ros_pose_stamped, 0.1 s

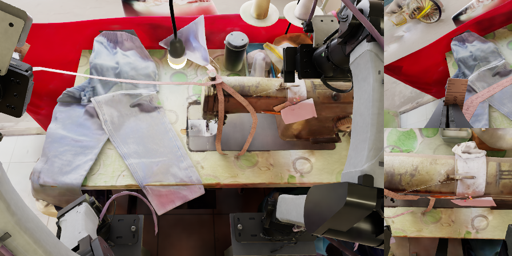R 275 -260 360, 43 3 -90, 2 -100 -2, 90. L 173 250 519, 87 5 -49, -18 -90 -41, 1. Camera -116 -2 835, 48 -2 -88, -2 -100 1
right_pose: {position: {x: 0.2753, y: -0.2603, z: 0.3604}, orientation: {x: -0.975, y: -0.006, z: -0.223, w: 0.013}}
right_gripper: {position: 0.0896}
left_pose: {position: {x: 0.1728, y: 0.2500, z: 0.5186}, orientation: {x: -0.844, y: 0.183, z: -0.486, w: 0.137}}
left_gripper: {position: 0.0014}

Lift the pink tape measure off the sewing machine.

left_pose: {position: {x: 0.1723, y: 0.2565, z: 0.5213}, orientation: {x: -0.842, y: 0.168, z: -0.492, w: 0.144}}
left_gripper: {position: 0.0000}
